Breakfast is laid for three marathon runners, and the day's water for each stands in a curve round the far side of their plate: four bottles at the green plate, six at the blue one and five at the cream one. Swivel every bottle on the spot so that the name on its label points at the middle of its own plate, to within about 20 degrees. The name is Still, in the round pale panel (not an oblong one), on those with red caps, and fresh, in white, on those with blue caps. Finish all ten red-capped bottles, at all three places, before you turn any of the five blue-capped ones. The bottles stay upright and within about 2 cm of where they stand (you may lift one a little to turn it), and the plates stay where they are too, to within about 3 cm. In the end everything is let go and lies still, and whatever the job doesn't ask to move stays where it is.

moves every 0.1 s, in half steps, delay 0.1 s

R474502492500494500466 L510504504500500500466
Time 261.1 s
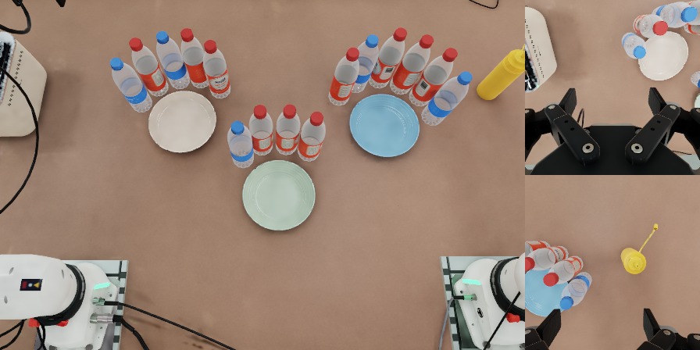C572 R649664394499600497600501494089e642596276 L387661393501600497600498492088e380596275

R450506481500488500465 L518510508500498500466
R424508473500484500466 L528516512500498500466
R407508462502482500480 L534518517502496500481
R403506458504482500495 L538520519
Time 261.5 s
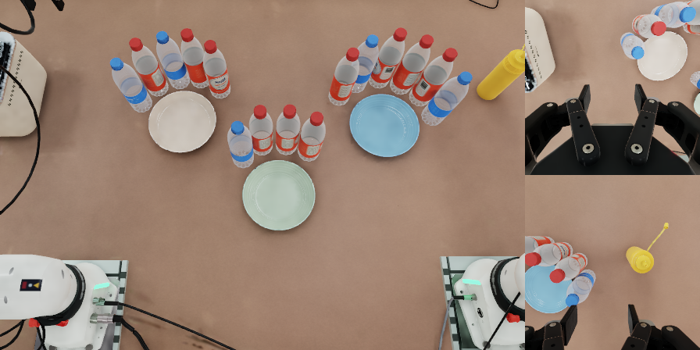C572 R643666392499600496600501499056e642596276 L389662393501600496600498492056e380596276

R405504454506486500500 L536520519
R409504452506488500500 L534522517
R411506452506490500500 L534522517
R411508454504490500500 L532522517502496500500
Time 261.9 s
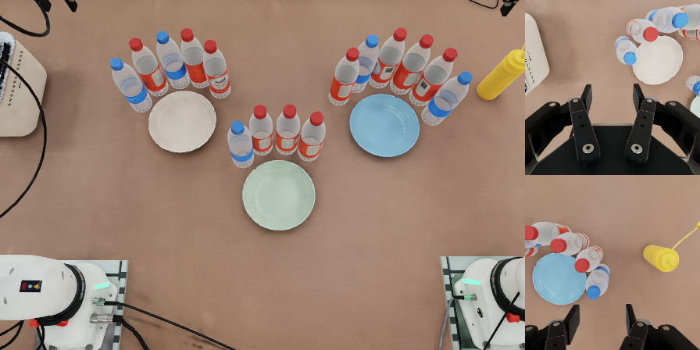C572 R628668388500600496600501508054e640595272 L394665396502600497600498493054e381596278

R409508456504490500500 L532522517
R409510456504490500500 L532522517502494502500
R409510458506490500500 L530524515502494502500
R409510458506490502500 L530526515
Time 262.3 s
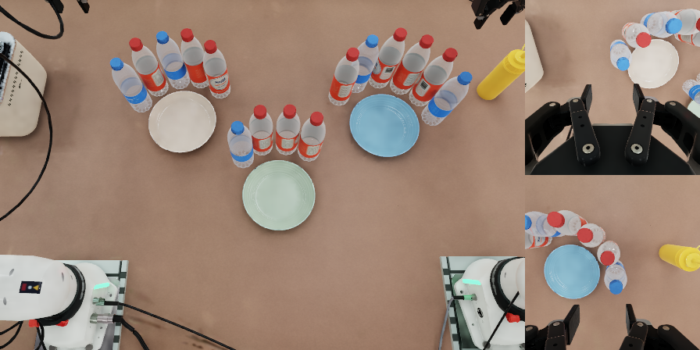C572 R615670382501600496599500516054e638595268 L399669398502600497600498494054e382597280

R409510456506490502500 L528526516
R409510456504490502500 L526528516
R409512456504490502500 L524528514502496502500
R407512458504490504500 L522528514502496502500
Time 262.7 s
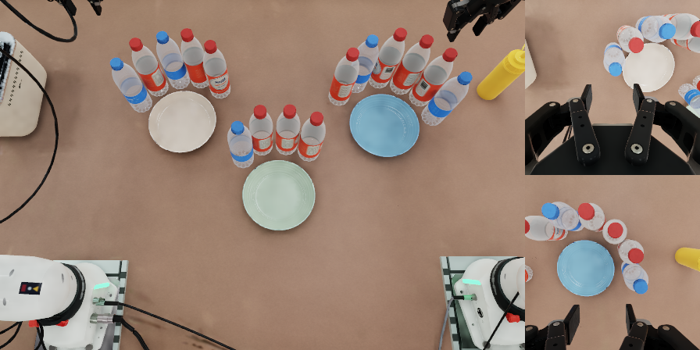C572 R601672377502600497597499523054e637594266 L403673399502600497600498495054e383598283

R407514458504492504500 L522530514504496502500
R407514458504492504500 L522530514504496504500
R407514458504492504500 L522530512504496504500
R407516458502490504500 L520532510502496504500
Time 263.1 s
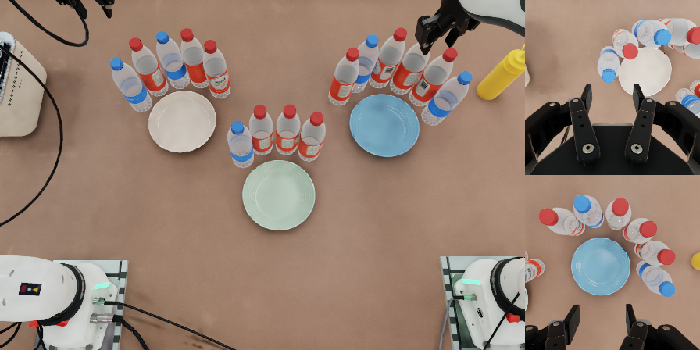C572 R588675372502600498595499530054e635594265 L407677401502600497600497496054e383599285

R407518460502490506500 L516532512502496504500
R405522462502490506500 L514532512502496504500
R403526466502492506500 L512534512504496504500
R403530466500492504500 L512534512504496504500
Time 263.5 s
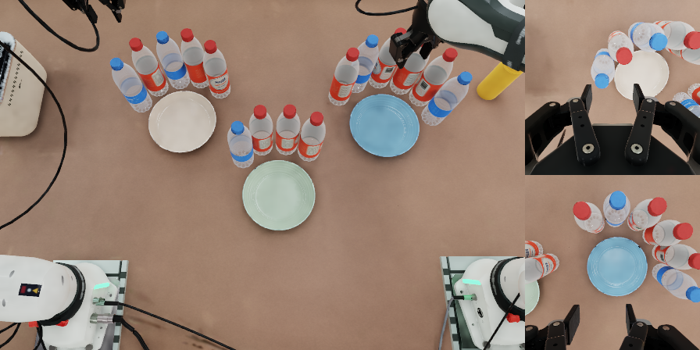C572 R575678366502600499593498537054e634594264 L410682402503600497600497498054e384600287

R401532468500492504500 L514536510504496506500
R402534470500490504500 L512536510502496506500
R402534472500490504500 L512536510502496504500
R404534474500490504500 L512536510
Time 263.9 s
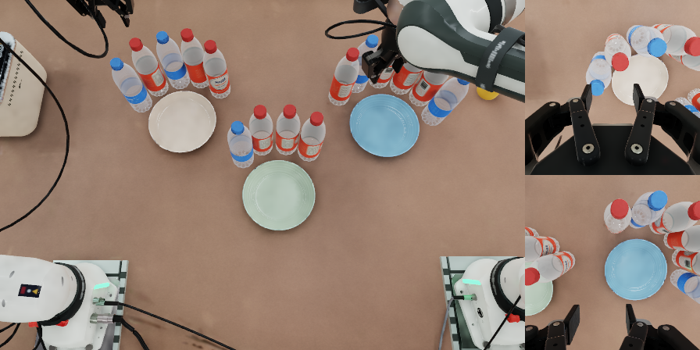C572 R561682361502600499590499543054e631595266 L413688403502600498600498499054e385600288

R406536476500490502500 L508536510504498504500
R406538478500490502500 L508536510504496504500
R406538480502490502500 L508536508504496504500
R410542484502490500500 L508536508504496504500
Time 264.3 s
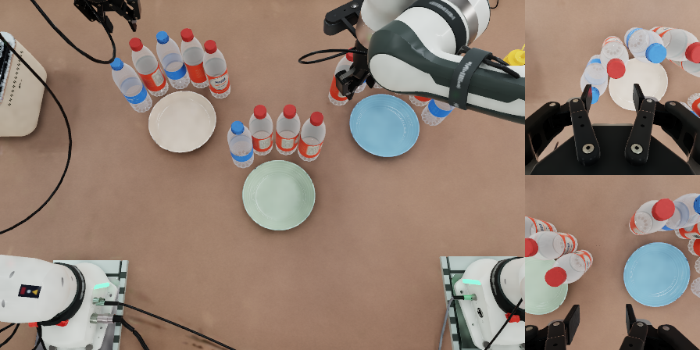C572 R548689355500600498587501549054e628596270 L415693404503600498600497500054e385601290

R418542489504490500500 L506534506504498506500
R430540495504492500500 L504530506502498506500
R440534499504494500500 L502526506
R456522503 L500516506
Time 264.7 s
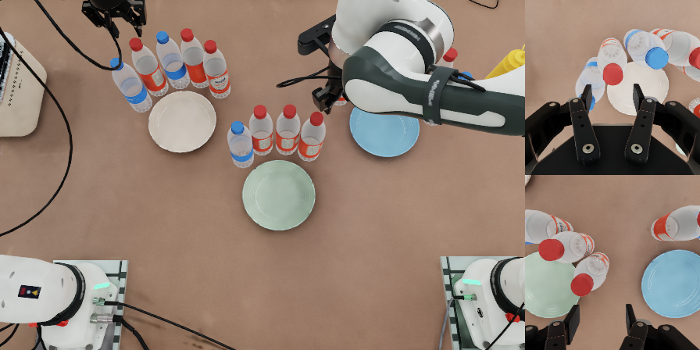C572 R538696351500600498584501555054e624598274 L416699404502600498600498501054e386602292

R464516505504496498500 L500514506
R468512507504496498500 L498510506504498504500
R470512507504496500500 L498510506504498504500
R472512508 L498508504504498504500
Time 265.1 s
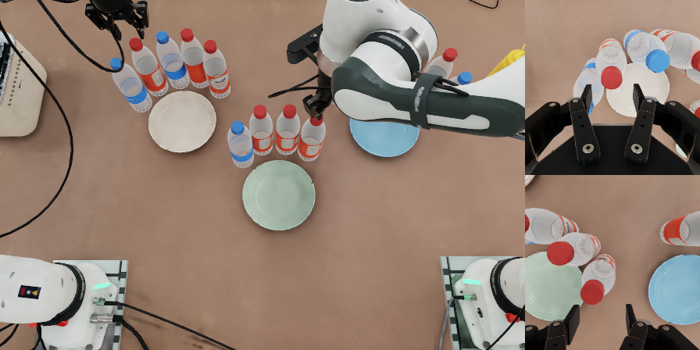C572 R533700350500600498582501557054e622599277 L417701405502600498600498501054e386603293

R474512508504496500500 L498508504
R476512506504496498500 L500508504
R476510506506496498500 L500508504
R476508506506496500500 L498508504
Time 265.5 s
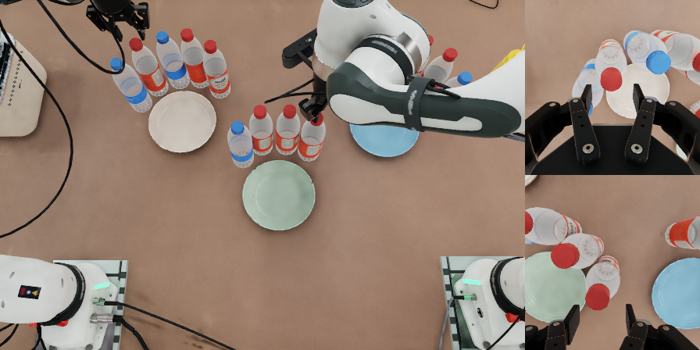C572 R532702349500600498581501559054e621599278 L417702405502600498600498501054e386603293

R478504508 L498506504
R484500510 L498504504
R488498510 L498502504
R490498510 L498500504
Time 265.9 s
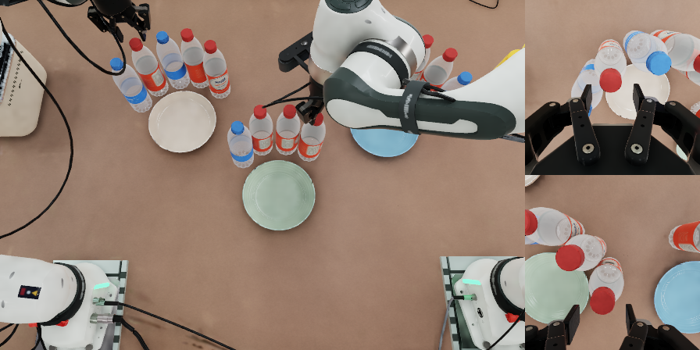C572 R530703349500600498580501560054e620600279 L417703405502600499600498501054e386603293

R490496510
R490496510
R490498508
R490498506
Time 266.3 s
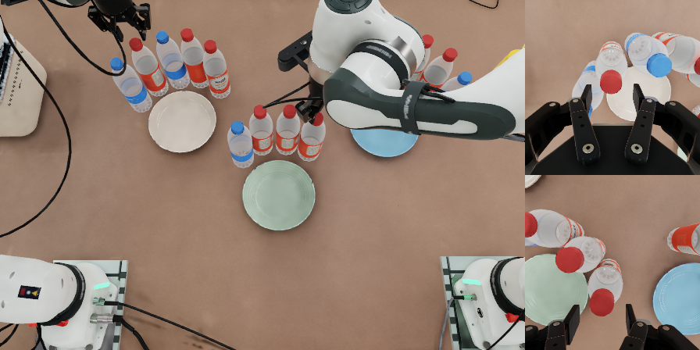C572 R530703350500600500580500560054e620600279 L417703405500600500600500502054e387603293

R494500502
hold
hold
hold
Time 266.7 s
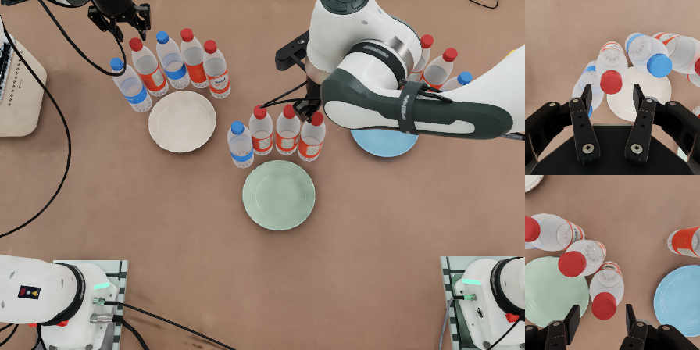C572 R529703350500600500580500560054e620600280 L417703406500600500600500502054e387603293

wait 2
R500520500 L498520502
R500540500 L498542506
R500546500 L498550506
R502548498 L498550506
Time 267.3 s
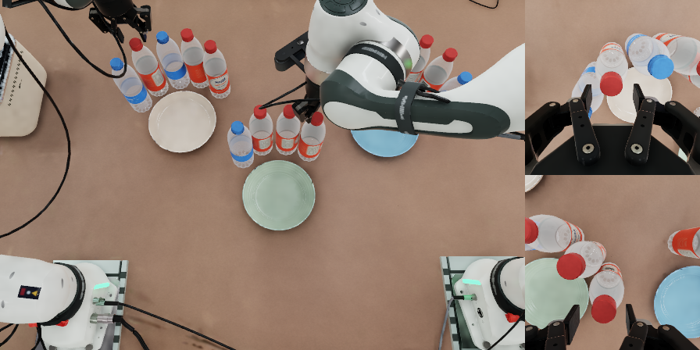C572 R528704351500600501580500560054e619601281 L417705406500600500600500501054e387603294

R504534496498500500460 L498534506500498500460
R506520496500500500460 L498518504500498500460
R506508496500500500460 L498504504500498500460
R508502496502500500461 L496498502500498500461
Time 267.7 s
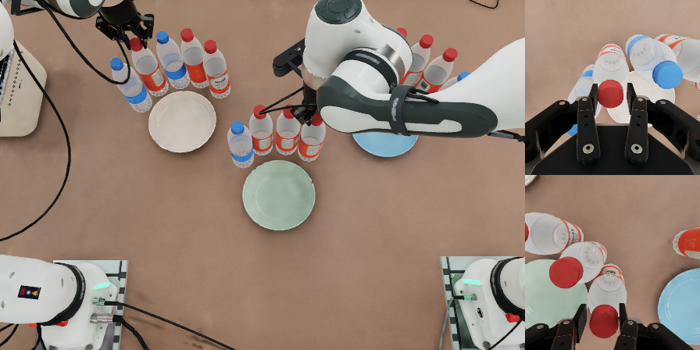C572 R528710351500600499580501560035e618602283 L417711406500600500600500502035e387604296

R508502496502500500470 L498498502500500500469
R508502496502500500470 L498498502500500500470
R508490496502500500470 L498486504500500500470
R508478496 L498474506
R512474494500518500490 L496470504500516500490
R514472492500534500490 L496468502500532500490
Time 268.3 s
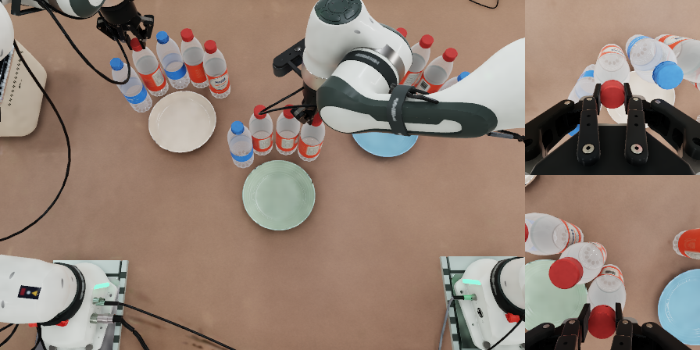C572 R528710351500600500581500559031e618602283 L417711406500600500600500502030e387604296

R514472492500570500490 L496468502500564500490
R514472492500600500490 L496468500500588500490
R512472492500622500490 L496468500500602500490
R510472492500630500490 L498468500500608500490
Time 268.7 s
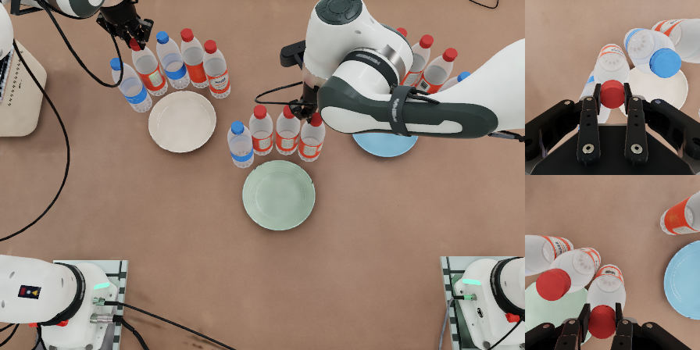C572 R528710351500600500597500526031e618602283 L417711406500600500596500472030e387604296

R508472492500634500490 L498470500500612498490
R508472492500634502490 L500470500500612498490
R508472492500636502490 L500470498500612500490
R510472492500636504490 L500472498500612500490
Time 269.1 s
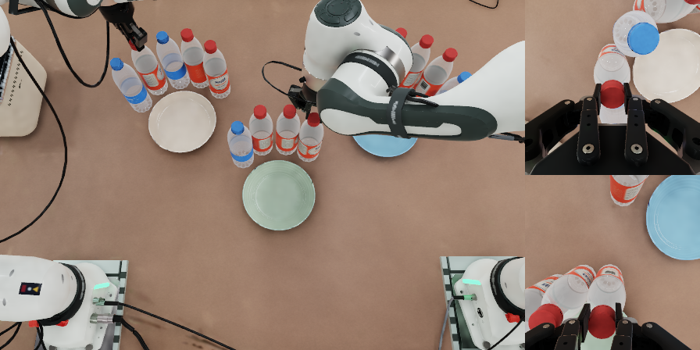C572 R528709351502600501590499457031e618602282 L417710406500600500567500425030e386604296

R508472492500636504490 L500472498500612500490
R508472492498636504490 L500474498500612500490
R506472492498636506490 L498474498500612500490
R504474490498636506490 L498474498500612500490
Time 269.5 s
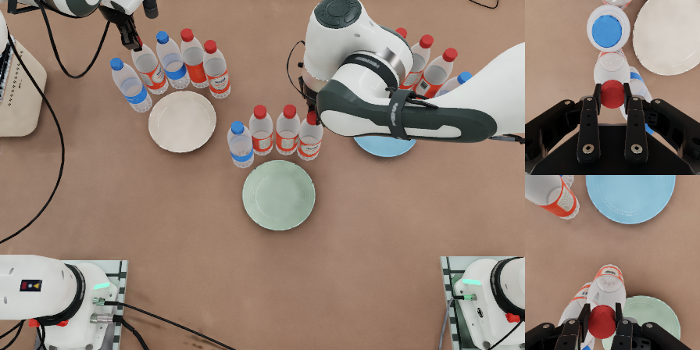C572 R529709351503600501540500408031e617601281 L417710406500600500516500401030e385604296

R502474490498612506490 L498476498498596500490
R498474490498588506490 L500478496498580500490
R498474490498552506490 L500478498498552500490
R500472490498528506490 L502478500500530500490
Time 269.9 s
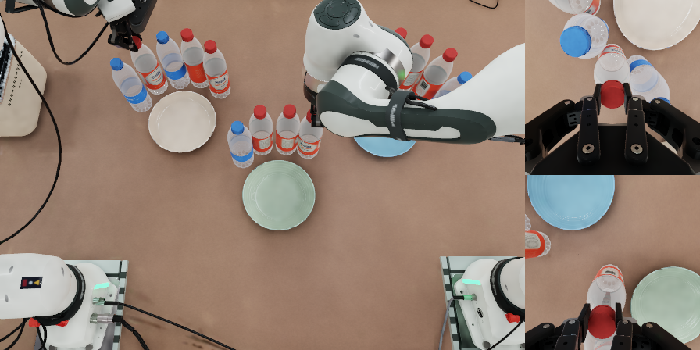C572 R529709351503600501485502401031e617601281 L417710406500600500470500405030e384604296

R500472492498512506490 L502478500500516500490
R500472492496508506490 L500478502500510500490
R500472492496504506490 L500478502500508498490
R500472490496504506490 L500478502500508498490
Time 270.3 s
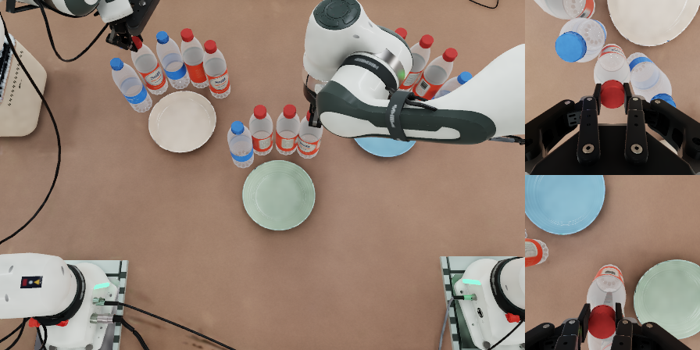C572 R529709351503600501478502403031e617601280 L417710406499600500463500407030e384604296

R500480492498502506490 L500484502
R500488492 L500490500
R502502492 L502498498
R500512494 L502506498
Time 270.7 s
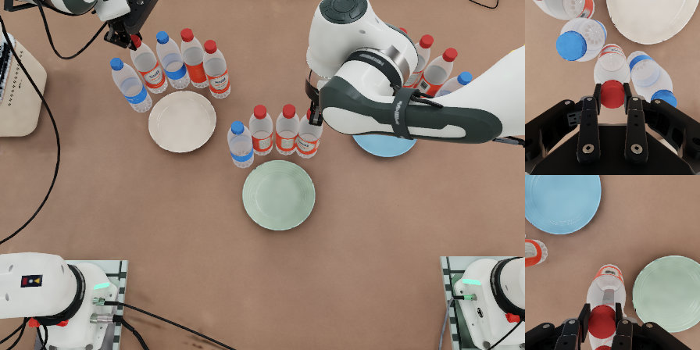C572 R529707350501600500475500403031e618601279 L416709406500600500460500408030e383604296

R500518496 L502510498
R498520498 L502516498
R496514500500498502524 L502514498500500500524
R496510502500498502524 L502512498500500500524
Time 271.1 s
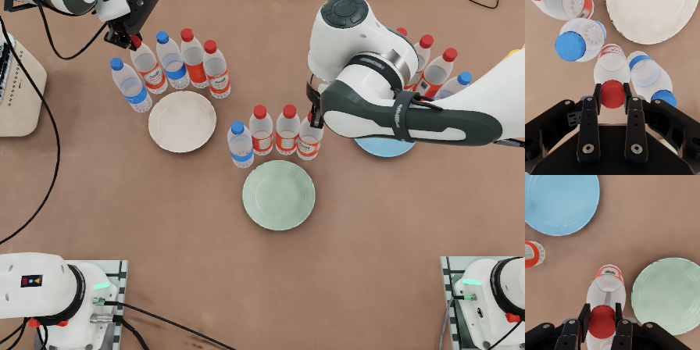C572 R530709350501600500476500403031e618600279 L416709406500600500460500408030e383604296

R494476502498486502524 L502480500500498500524
R496444502498474500518 L502448502500496500518
R510446518498464500505 L516450500500494500506
R523460534496460498500 L530462499498492500500
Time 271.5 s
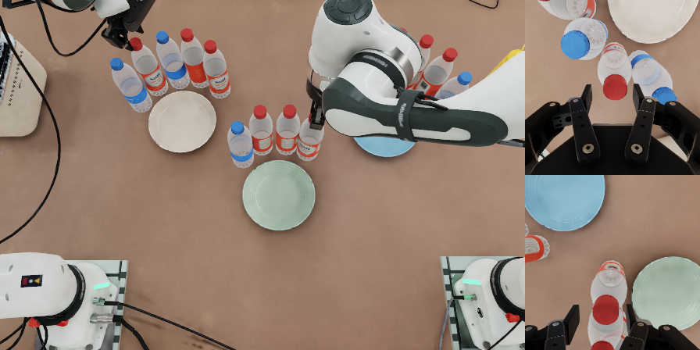C572 R529704351499600502481502402055e619600278 L417705407500600500460500408054e383604296

R539484557494462496500 L550482497498492500500
R549502575492464496500 L562500497496490500500
R547512575492470496500 L562510499496492500500
R543518579492470496500 L564516505496492500500
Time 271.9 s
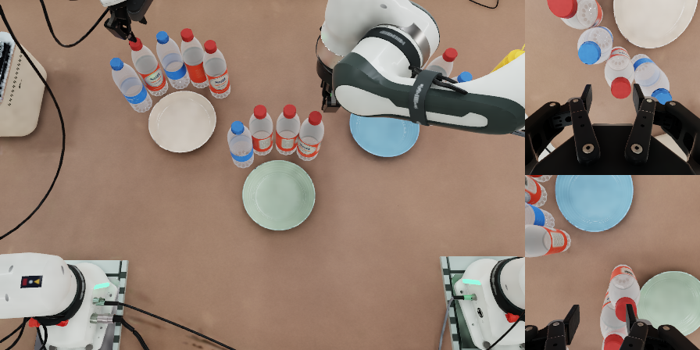C572 R534697358499600504499504400054e622599277 L422699407500600501462501408054e384604295

R539522579490468496500 L564520513496492500500
R531526573490470496500 L560524517496490500500
R533530579490470496500 L564528519496490500500
R533534585490468496500 L566530519496490500500
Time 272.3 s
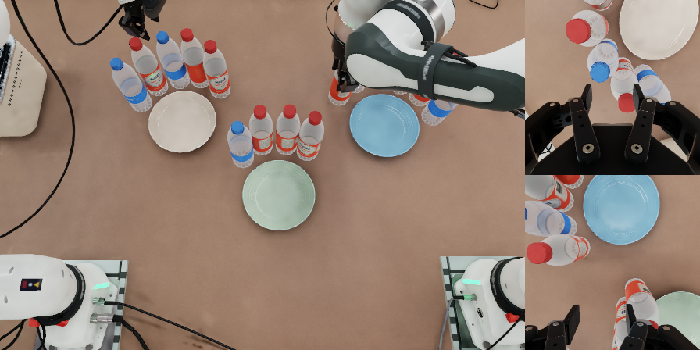C572 R542695369499600504512504401054e622600280 L431697407500600502463502407054e386605297

R531534579490470496500 L562530517496492502500
R531538579490472496500 L562532515496492502500
R529538573492474496500 L558532515496492502500
R525540566492476496500 L554532515496492500500
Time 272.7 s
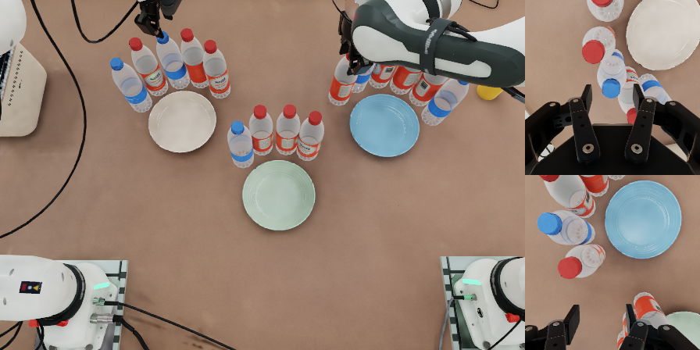C572 R548696380499600503525504403054e622602285 L439698409500600502465502406054e389607300

R523538558492478496500 L546532513496492500500
R517536544492482496500 L536530511496494500500
R513536538492482496500 L530530509496494502500
R511534532492482496500 L526528508496494502500
